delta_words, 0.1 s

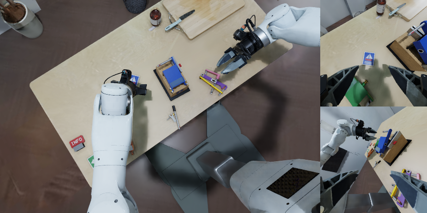R 249 731 279, -75 42 -51, 2 79 62, 78. L -121 793 228, 8 88 47, 99 -2 -13, 76. Camera 903, 0 99 17, 100 0 0

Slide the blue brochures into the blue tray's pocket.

R right 0 tipaway 0 open 1 L left 14 down 12 away 1 tipaway 1 cw 3 tipleft 1 open 1
